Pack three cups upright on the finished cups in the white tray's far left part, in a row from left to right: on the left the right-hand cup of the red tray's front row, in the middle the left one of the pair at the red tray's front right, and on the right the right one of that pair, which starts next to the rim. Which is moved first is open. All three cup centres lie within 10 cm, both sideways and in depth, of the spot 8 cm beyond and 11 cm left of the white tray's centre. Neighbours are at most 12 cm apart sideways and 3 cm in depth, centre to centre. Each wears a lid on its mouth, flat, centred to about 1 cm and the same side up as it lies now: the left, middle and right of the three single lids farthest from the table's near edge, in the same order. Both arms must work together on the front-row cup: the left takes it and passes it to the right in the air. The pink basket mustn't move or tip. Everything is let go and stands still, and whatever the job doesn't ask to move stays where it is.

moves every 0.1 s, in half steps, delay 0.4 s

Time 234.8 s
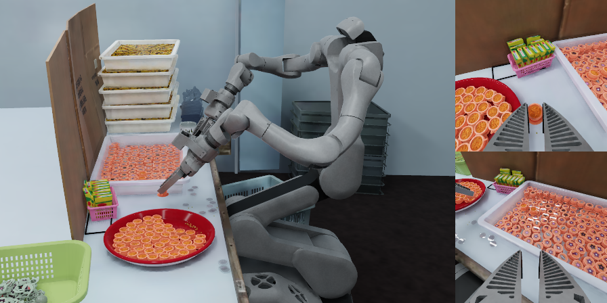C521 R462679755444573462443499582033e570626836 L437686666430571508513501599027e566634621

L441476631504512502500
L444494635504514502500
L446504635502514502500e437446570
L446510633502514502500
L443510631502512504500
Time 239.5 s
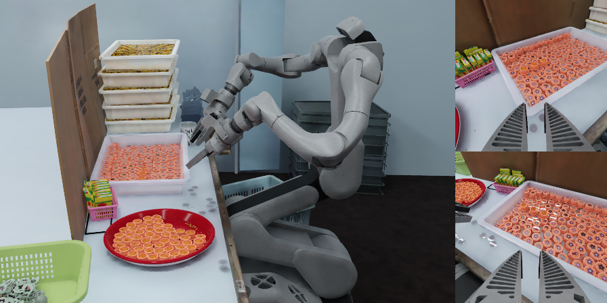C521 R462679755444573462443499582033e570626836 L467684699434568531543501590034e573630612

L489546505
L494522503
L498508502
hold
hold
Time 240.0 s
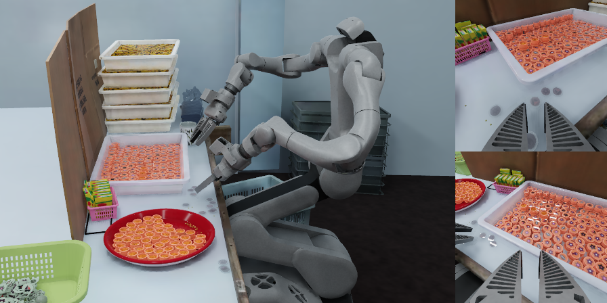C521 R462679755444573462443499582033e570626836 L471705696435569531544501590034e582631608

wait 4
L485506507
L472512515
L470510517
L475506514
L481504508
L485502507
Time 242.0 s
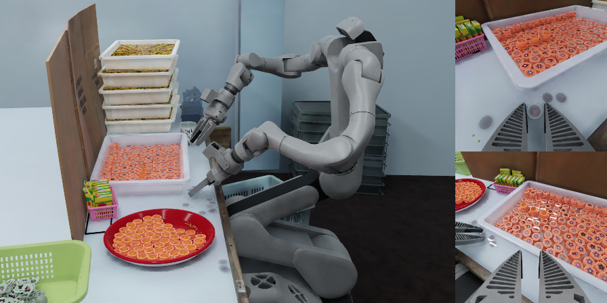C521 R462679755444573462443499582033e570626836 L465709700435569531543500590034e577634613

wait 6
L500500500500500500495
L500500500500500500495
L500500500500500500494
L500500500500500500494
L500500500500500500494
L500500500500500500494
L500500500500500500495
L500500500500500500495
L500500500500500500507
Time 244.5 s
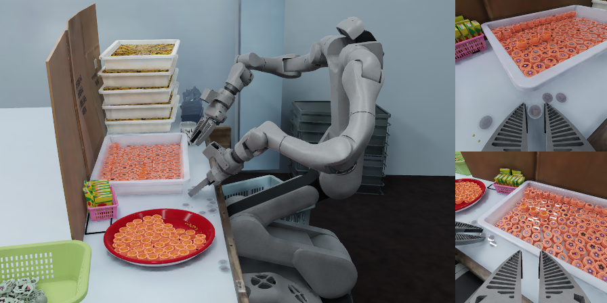C521 R462679755444573462443499582033e570626836 L465709700435569531543500590034e576634613

L498496502
L496498504
L494498503
L496502502
L498502500
L500502500
L498502500
hold
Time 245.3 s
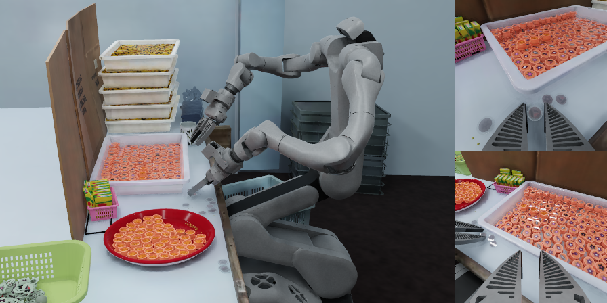C521 R462679755444573462443499582033e570626836 L464708700435569531543500590034e576634613

hold
L500502500500500500495
L500502500500500500495
L502500500500500500494
L502500500500500500494
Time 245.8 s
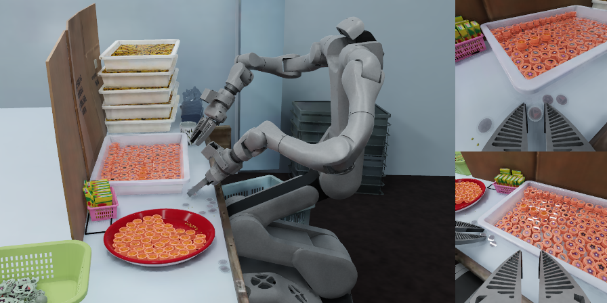C521 R462679755444573462443499582033e570626836 L464709700435569531543501590034e576634613

L502500500500500500494
L502500502500500500494
L502500502500500500495
L502500500500500500495
L502500500500500500507
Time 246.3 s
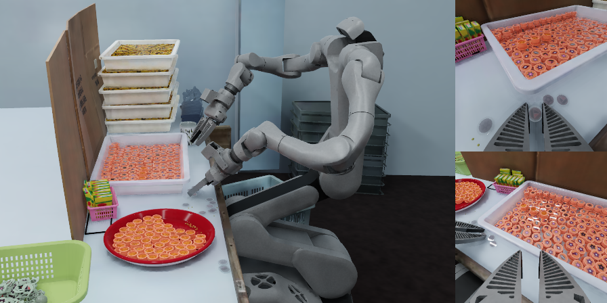C521 R462679755444573462443499582033e570626836 L463709700435569531543501590025e576634613

hold
hold
hold
L500500500500500500514
L500500500500500500506
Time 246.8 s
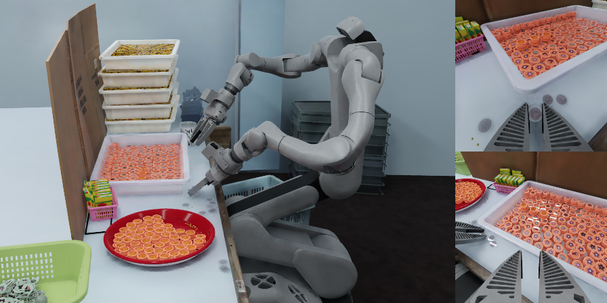C521 R462679755444573462443499582033e570626836 L464709700435569531543501590025e576634613

hold
hold
hold
hold
hold
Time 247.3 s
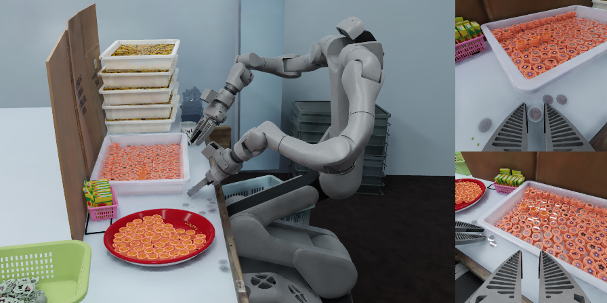C521 R462679755444573462443499583033e570626836 L464709700434569531543501590032e576634613

L502500498
L502498498
hold
L500500500
hold
L500500498
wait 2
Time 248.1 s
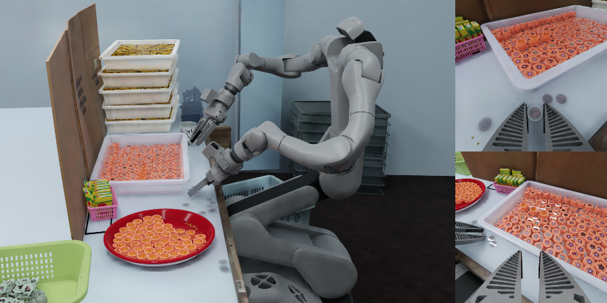C521 R462679755444573462443499583033e570626836 L464709700435569531543501590031e576634613

L500500500500500500495
L500500500500500500495
L500500500500500500495
hold
hold
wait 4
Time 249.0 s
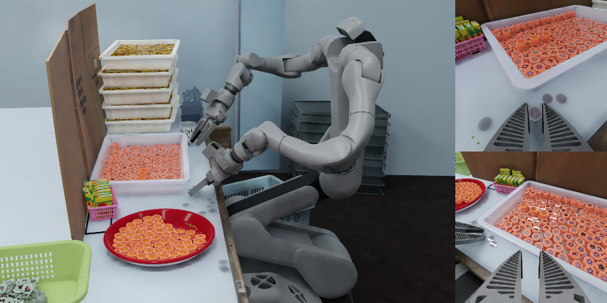C521 R462679755444573462443499583033e570626836 L464709700435569531543501590026e576634613

hold
L500500500500500500493
L500498500500500500493
L500496500500500500493
L500494500500500500504
L500494500
L500494500
L500494500
L498496498
hold
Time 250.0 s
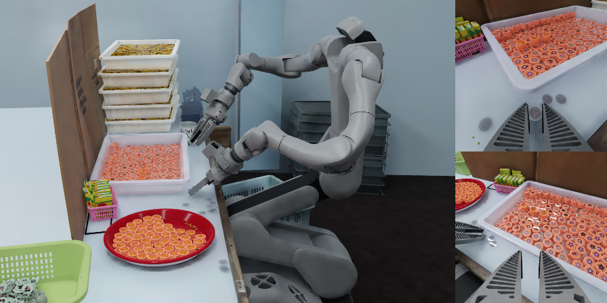C521 R462679755444573462443499583033e570626836 L464708700435569531543501590026e576634613

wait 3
L523488488
L547478477
L565448468
L572418467
L518406502
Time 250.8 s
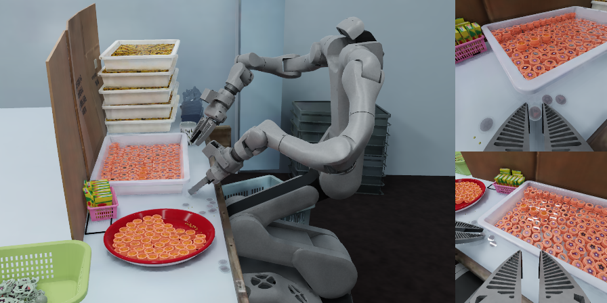C521 R462679755444573462443499583033e570626836 L465706699434569531543501590026e578632611

L466416535
L405436567500498502500
L379468582
L370484592e373486584
L368482589502498502500e381468585
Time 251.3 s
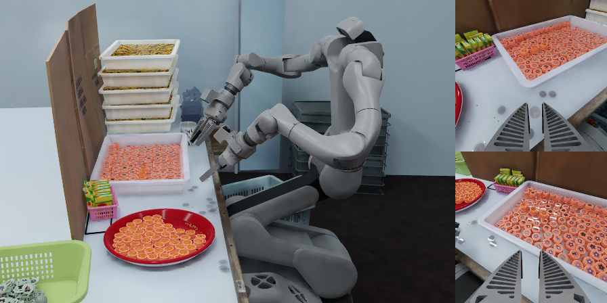C521 R462679755444573462443499583033e570626836 L472688697435570531543500590026e578627609

L363480587502496504500
L368486591
L374492594502498502500
L372492592
L389496581502496504500
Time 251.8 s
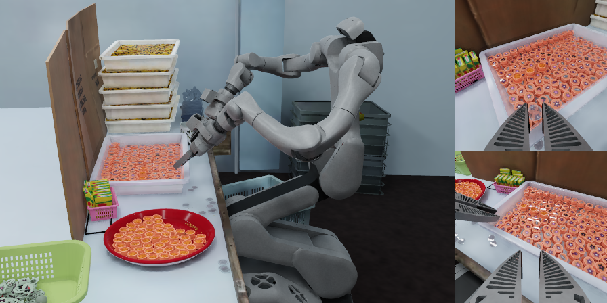C521 R462679755444573462443499583033e570626836 L443687717435570529541501591026e551625629

L404498571
L443514549
L467520527
L487526511
L494524503
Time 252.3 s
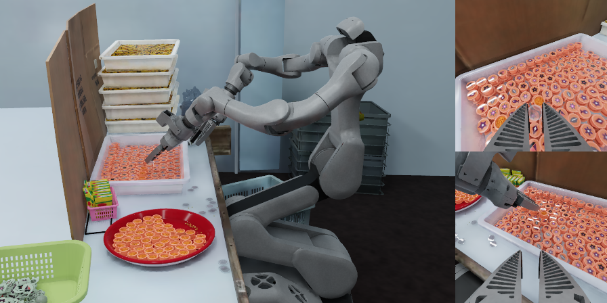C521 R462679755444573462443499583033e570626836 L416690736434570528539501592026e534613653

L498516502
L500514502
L500510502
L500506502
hold
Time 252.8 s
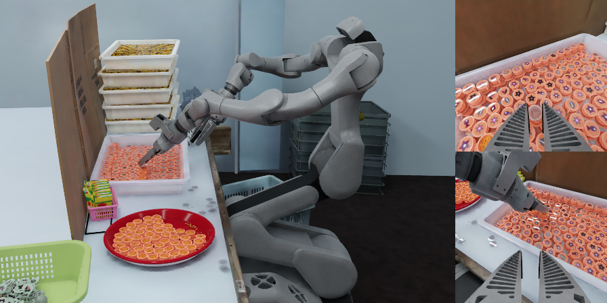C521 R462679755444573462443499583033e570626836 L412695739433569528539501592026e531609663

hold
hold
hold
hold
hold
hold
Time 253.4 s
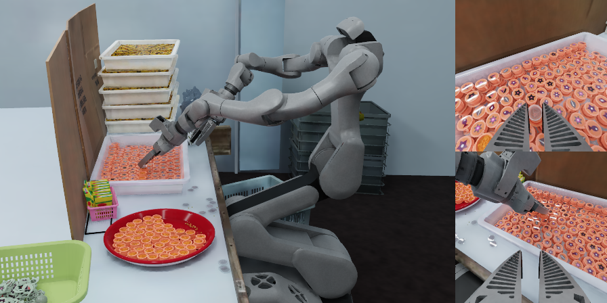C521 R462679755444573462443499583033e570626836 L412696739433569528539501592026e531609664

L500500500500500500514
L500500500500500500512
L500500500500500500506
hold
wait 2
L500474500
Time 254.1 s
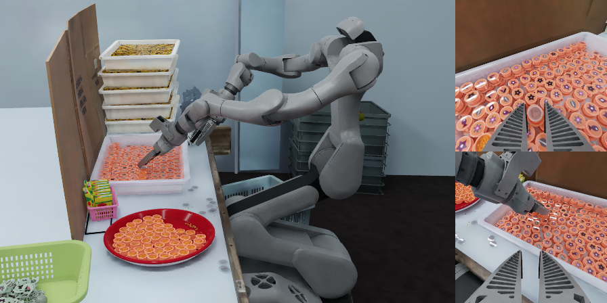C521 R462679755444573462443499583033e570626836 L412696739433569528539501592034e531609663

L500448500
L523432468
L545434436500498500500
L568472400498496498500
L582502388498494498500
L588516380498494498500
L590518380
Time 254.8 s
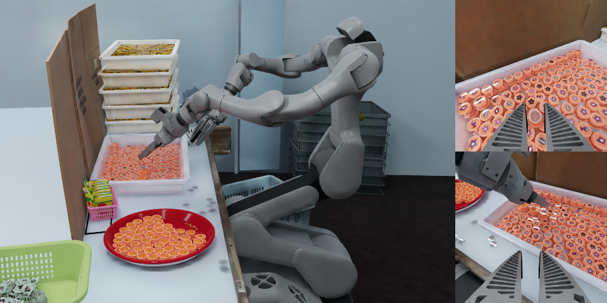C521 R462679755444573462443499583033e570626836 L416683735433568528539500592034e534612653

L590518380498496498500
L589516378496494498500
L590522382496494498500
L590526384496494498500
L583556394
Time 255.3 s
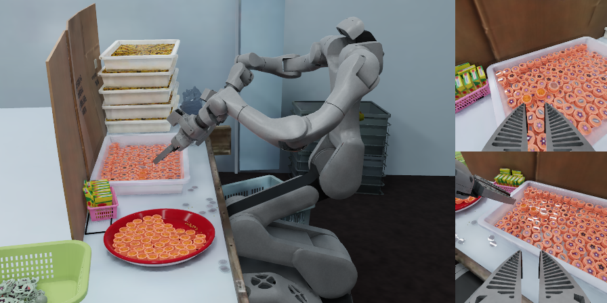C521 R462679755444573462443499583033e570626836 L435682708431568526535499594034e551623627

L576582405498496498500
L555590433
L536584459
L518560484
L507544491
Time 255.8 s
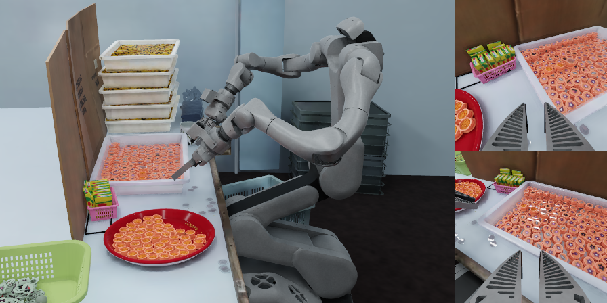C521 R462679755444573462443499583033e570626836 L454690682431569522530500595034e571625609

L500520496
L500506498
hold
hold
L500510500
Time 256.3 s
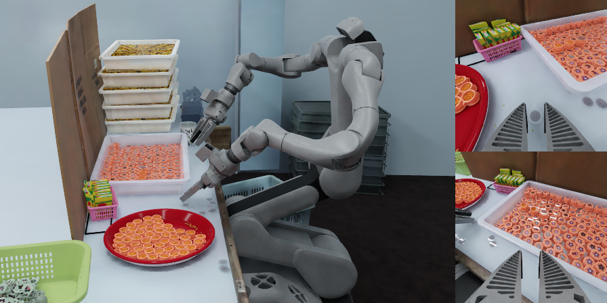C521 R462679755444573462443499583033e570626836 L458704677431569521530501595034e580626606

L498520502
L500524502
L500518502
L502512502
L502510502
L500506500
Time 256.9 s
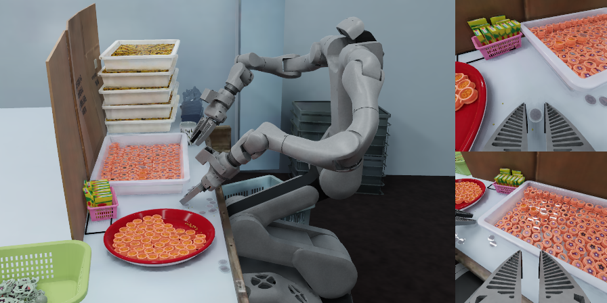C521 R462679755444573462443499583033e570626836 L458707677431569521530501595034e580627606

L500506500
hold
hold
L502502500500500500495
L502502500500500500495
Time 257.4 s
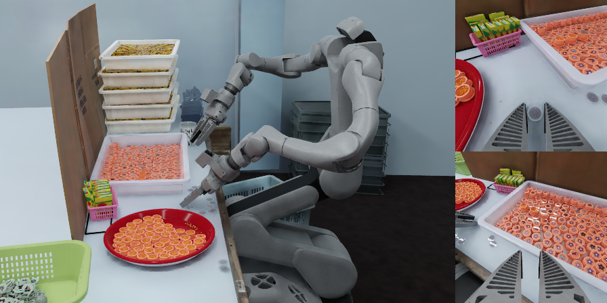C521 R462679755444573462443499583033e570626836 L458709677431569521530501595034e580628607

L502502500500500500495
L502502500500500500495
L502502500500500500495
hold
hold
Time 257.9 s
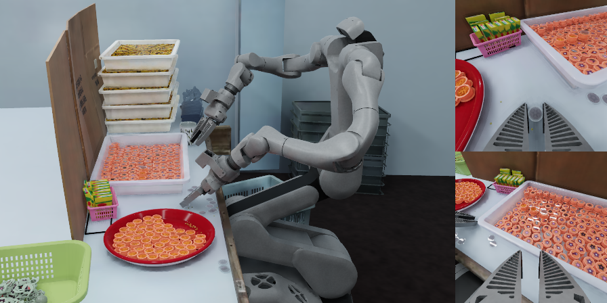C521 R462679755444573462443499583033e570626836 L458709677431569521530501596028e580628607

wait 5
L502502500500500498506
L502502500500500498506
L502502500500500500505
hold
hold
hold
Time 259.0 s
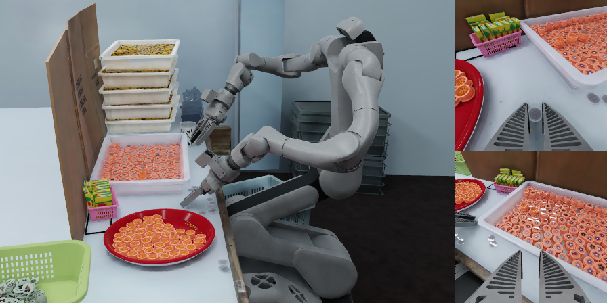C521 R462679755444573462443499583033e570626836 L458709678431569521530500596029e580628607

L502500496
L504498496
L504500496
hold
L500502498
hold
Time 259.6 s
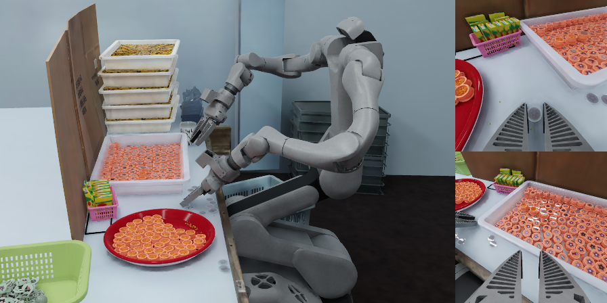C521 R462679755444573462443499583033e570626836 L458709678431569521530500596030e580628607

L500502498500500500495
L500502498500500500495
L500502498500500498495
hold
hold
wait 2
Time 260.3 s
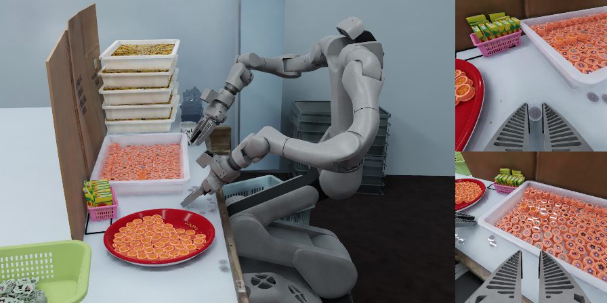C521 R462679755444573462443499583033e570626836 L458709677430569521530501596026e581628607

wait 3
L502474500500500500493
L502448500500500500493
L480408516500500502494
L463388530498502502504
L436390562
L415404582
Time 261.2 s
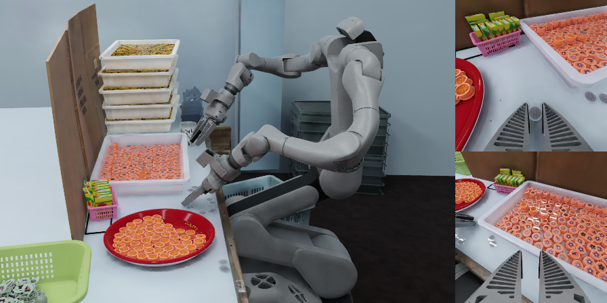C521 R462679755444573462443499583033e570626836 L459705678431569521530500596026e578627608

L403440601502504502500
L397462606
L395478606
L394482610502502504500
L394486610504504504500
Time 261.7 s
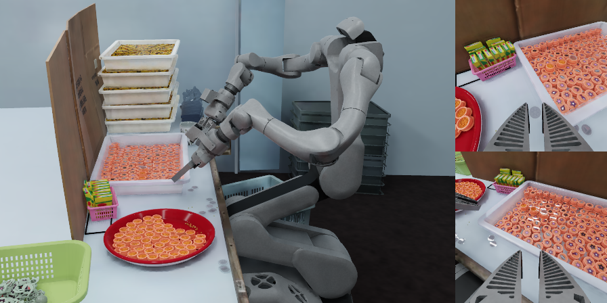C521 R462679755444573462443499583033e570626836 L446687692432570522531501595026e562625617

L397488608
L413494588
L430500573502502502500
L458512542
L476516518
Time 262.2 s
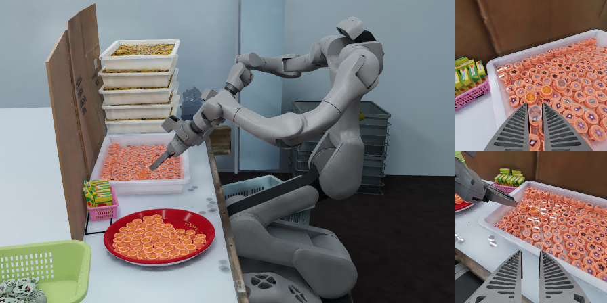C521 R462679755444573462443499583033e570626836 L422689717433570523533501594026e541620638

L487518505
L492514501
L494508501
L496506502
hold
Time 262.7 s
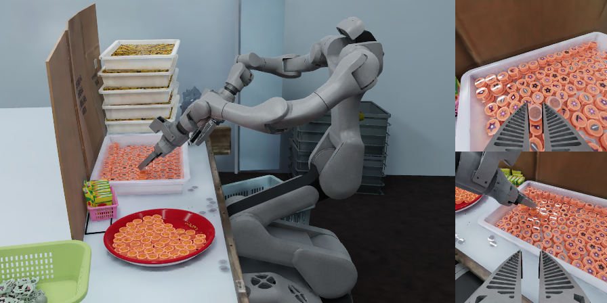C521 R462679755444573462443499583033e570626836 L414694726433570524534500594026e534613653

hold
L498496500
L498496500
L498496500
L496496498
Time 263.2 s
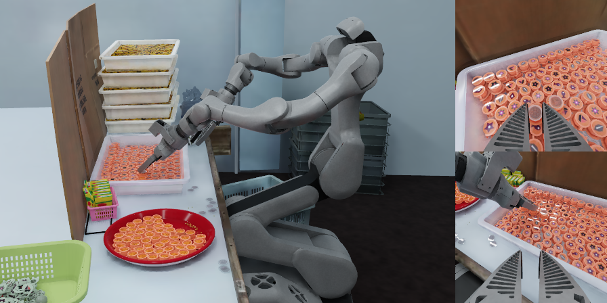C521 R462679755444573462443499583033e570626836 L413696727433570524534500594026e534614654

L496498498
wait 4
L500498500500500502514
L500498500500500502509
L502502500500500500506
hold
hold
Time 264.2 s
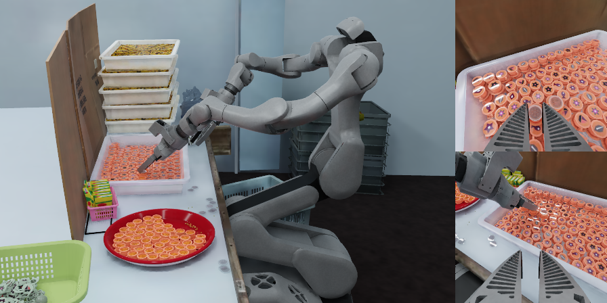C521 R462679755444573462443499583033e570626836 L413696727432569525534500594028e534614654

hold
L500472502
L500442502
L531432469500498500500
L563440432
L592482403498496500500
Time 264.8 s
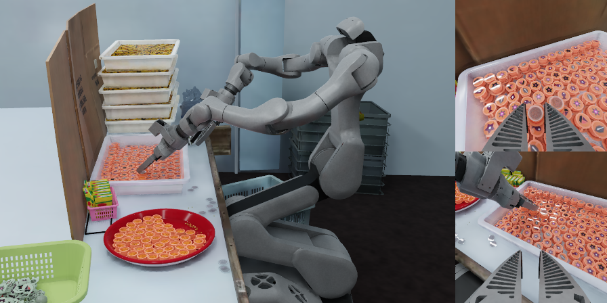C521 R462679755444573462443499583033e570626836 L413695726432569524534500594034e535615650

L604510390498494498500
L614524389498494496500
L612520387496494498500
L612524389496494498500
L611528391498494498500
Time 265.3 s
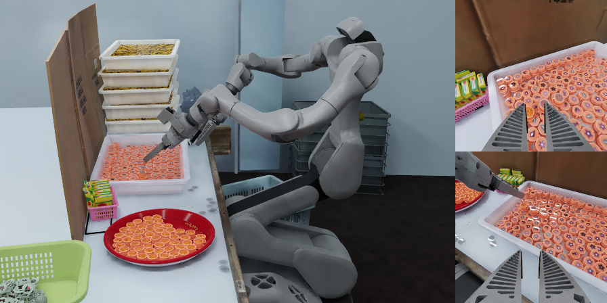C521 R462679755444573462443499583033e570626836 L427681711430568522530500595034e545621634

L611544393498494496500
L609556394498494496500
L609566398498494496500
L609570398498494496500
L590576423498494496500
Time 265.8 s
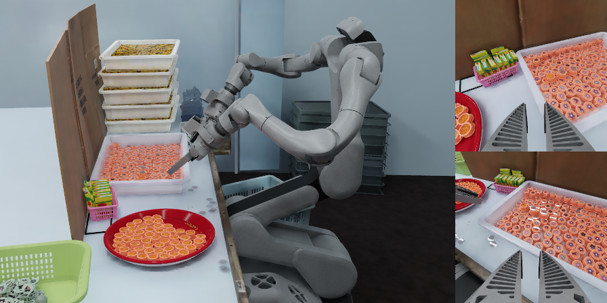C521 R462679755444573462443499583033e570626836 L451683683429568517524501597034e571627612

L572582445
L541566476
L519552492
L506528501
L502510502
